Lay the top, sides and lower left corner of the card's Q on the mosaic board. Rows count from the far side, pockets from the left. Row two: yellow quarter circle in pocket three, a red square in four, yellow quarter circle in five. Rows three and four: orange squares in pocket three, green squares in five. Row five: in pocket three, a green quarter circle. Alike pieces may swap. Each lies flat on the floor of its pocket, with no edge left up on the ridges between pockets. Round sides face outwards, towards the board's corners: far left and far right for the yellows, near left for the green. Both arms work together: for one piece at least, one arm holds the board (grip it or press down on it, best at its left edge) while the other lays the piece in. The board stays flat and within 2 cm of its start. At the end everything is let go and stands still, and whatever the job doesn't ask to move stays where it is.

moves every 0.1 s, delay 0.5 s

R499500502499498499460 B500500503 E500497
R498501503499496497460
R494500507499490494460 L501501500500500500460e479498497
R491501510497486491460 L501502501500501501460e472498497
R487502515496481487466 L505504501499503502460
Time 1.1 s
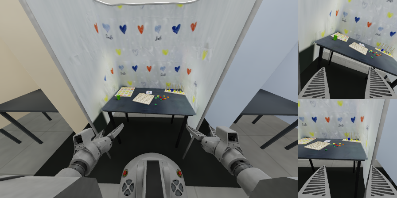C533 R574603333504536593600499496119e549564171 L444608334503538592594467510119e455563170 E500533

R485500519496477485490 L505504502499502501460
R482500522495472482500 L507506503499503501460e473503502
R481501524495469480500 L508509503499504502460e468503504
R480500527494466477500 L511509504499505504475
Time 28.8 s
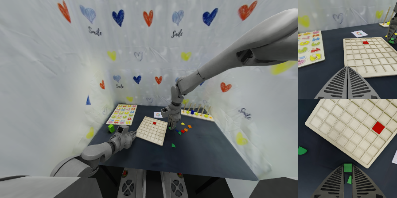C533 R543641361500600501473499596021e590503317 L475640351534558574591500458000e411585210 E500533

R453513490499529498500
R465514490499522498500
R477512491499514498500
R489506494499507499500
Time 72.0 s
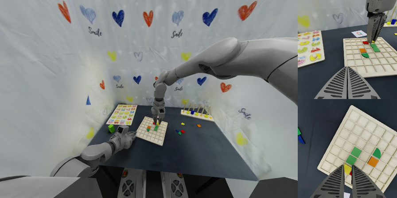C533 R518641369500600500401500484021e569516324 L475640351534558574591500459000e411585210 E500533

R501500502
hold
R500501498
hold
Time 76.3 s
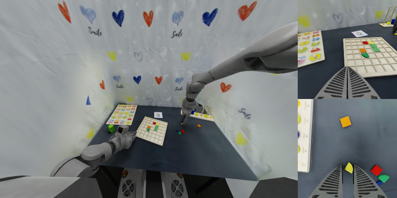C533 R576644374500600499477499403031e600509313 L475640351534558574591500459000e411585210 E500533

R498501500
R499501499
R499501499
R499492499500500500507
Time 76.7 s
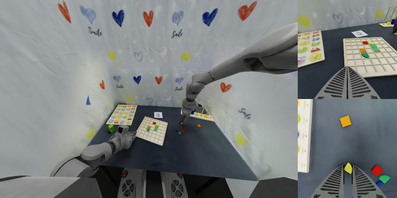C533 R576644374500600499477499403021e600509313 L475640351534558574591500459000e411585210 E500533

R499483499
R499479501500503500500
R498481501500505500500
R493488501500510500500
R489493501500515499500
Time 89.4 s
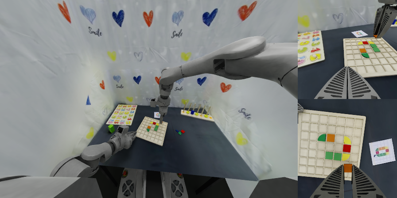C533 R519636372500600501528499596022e574520323 L475640351534558574591500458000e411585210 E500533

R486504503501501500500
R493501503
R498502498
R501502497
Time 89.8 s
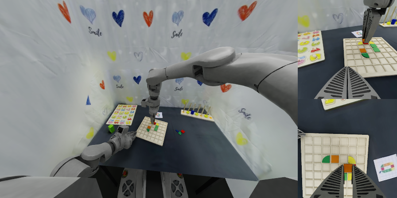C533 R504639370501600500534500594022e560525324 L475640351534558574591500458000e411585210 E500533

R501501498
R501501498
R501501498
R501501498
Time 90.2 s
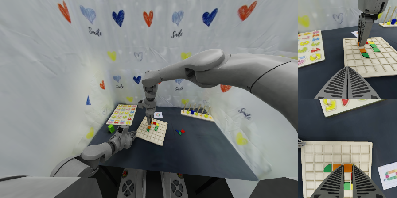C533 R501640372501600501535498594022e555525324 L475640351534558574591500458000e411585210 E500533

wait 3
R502503499
R503505498
R503504500
R501502502
R500501502e498495500
R499500502e498494500
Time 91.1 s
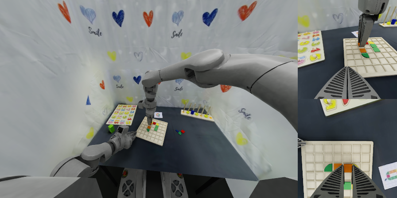C533 R501640371501600501535499594022e555525324 L475640351534558574591500458000e411585210 E500533

R498499502501499500514
R499500502500499500505
R499500503
R498500502
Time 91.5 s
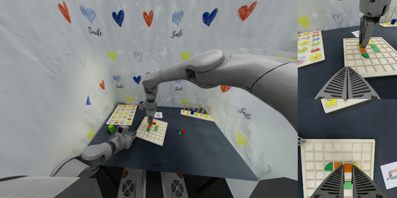C533 R502642371501600500536500593022e556526324 L475640351534558574591500458000e411585210 E500533

R498500502
R498500502
R497500500
R497499498
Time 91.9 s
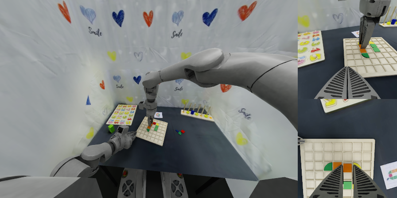C533 R502642371501600500535500594027e555525324 L475640351534558574591500458000e411585210 E500533

R495499498
R494499498
R493499498
R492500498
R493494499e497490500
R495488499e498484500
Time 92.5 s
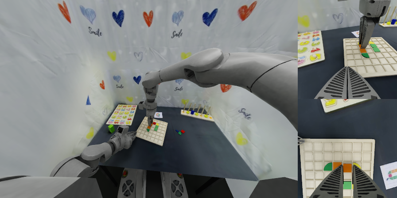C533 R502642371502600501535499594026e555525324 L475640351534558574591500458000e411585210 E500533

R502484498501500501524 L500495500
R510485496501500501524 L500490500
R528486492501500501513 L499488499
R539487486 L499488497
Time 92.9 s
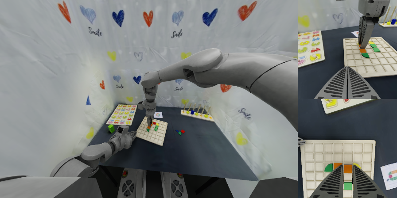C533 R501642370502600500535500594026e555523323 L475640351534558574591500458000e411585210 E500533

R542488485 L499486493
R542489485e545471491 L499483490
R533491490e533476491 L500486491
R519490498 L501490493
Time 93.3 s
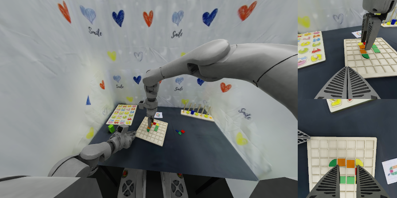C533 R507638365502600499535500594049e562517323 L474637351533558574591501459000e411585210 E500533

R508494501 L501495496
R502496504 L502498498
R498497506 L502499498
R498498505 L502499499
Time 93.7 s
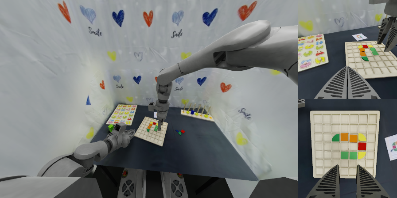C533 R523635357502600499535501594050e577509322 L473631348533558575591501459000e411584208 E500533

R498498505 L502500499
R498498505 L502500499
R499498504
R499499503
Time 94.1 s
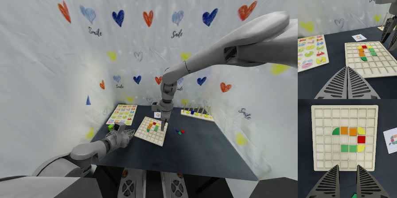C533 R526634357501600499535500594050e581506320 L473630347533558574591501459000e411583207 E500533

R499500502
hold
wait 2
R498500502501496500483
R495500503501491500483
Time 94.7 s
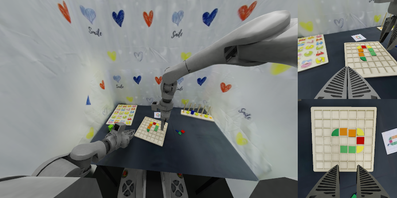C533 R525633357501600500535500594050e581506320 L473630347533558574591500459000e411583207 E500533

R489501503499482500494
R485503505499475500500
R480504507499467500500
R476503508499462500500
R473503509499458500500
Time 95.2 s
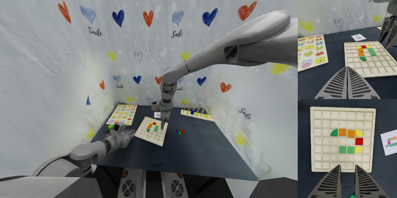C533 R525633359500600502530498595031e580505321 L473630347533558574591500459000e411583207 E500533

R473503510500456500500
R473505508499457500500
R475508506498459499500
R479512505499465499500
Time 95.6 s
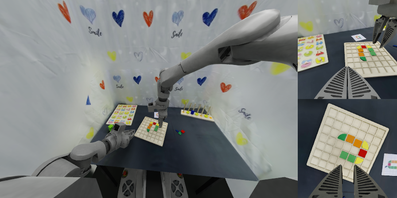C533 R517634362500600501484499599032e575505321 L473630347533558574591500459000e411583207 E500533

R482515503499471500500
R489514500498480500500
R494512498498487499500
R499508497499494499500
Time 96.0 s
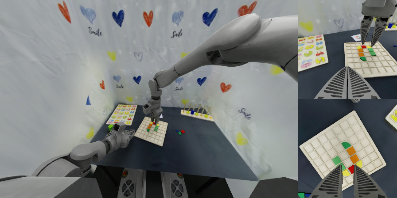C533 R507635367500600502429498570032e569507322 L473630347533558574591500459000e411583207 E500533

R501505496
R502504498
R502503499
R502503498
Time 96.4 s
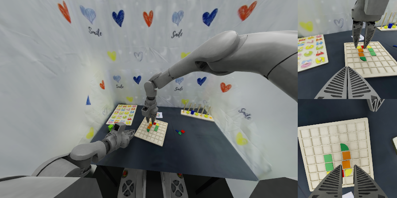C533 R502638369499600502411498545032e564513324 L473630347533558574591500459000e411583207 E500533

R502503498
R501503499
R501502499
hold
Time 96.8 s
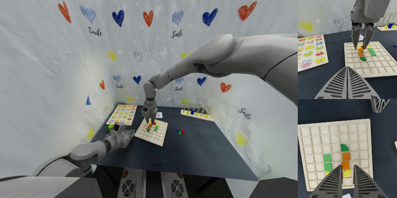C533 R501639369499600501410499544032e563514324 L473630347533558574591500459000e411583207 E500533

hold
hold
hold
R502503500
R504505499
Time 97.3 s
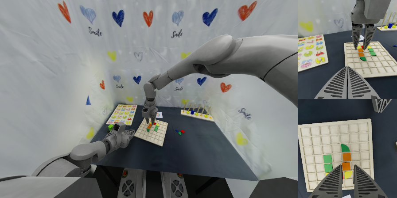C533 R502640368499600501410499544032e563515324 L473630347533558574591500459000e411583207 E500533

R502505499
R501504500
R499503501
R497502502
R496501502
R495500501
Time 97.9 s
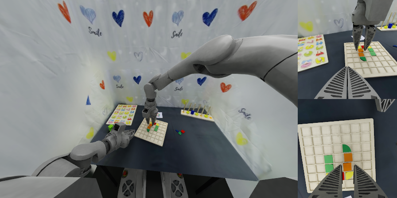C533 R503641368500600501410499543032e563515324 L473630347533558574591500459000e411583207 E500533

R494500500
R493500500
R495494499
R496488498
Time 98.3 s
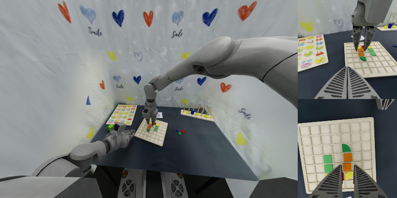C533 R502642368500600501410499544032e563516324 L473630347534558574591500459000e411583207 E500533

R501485496499505501518
R506485494500510501518
R518488491500520500509
R527489488501527500500
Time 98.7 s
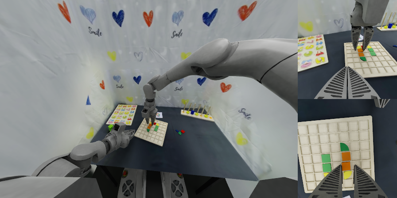C533 R502641369500600501410500544032e562515324 L473630347534558574591500459000e411583207 E500533

R536491487501533500500
R539490485501536500500
R539491486501535499500
R536492487501532499500
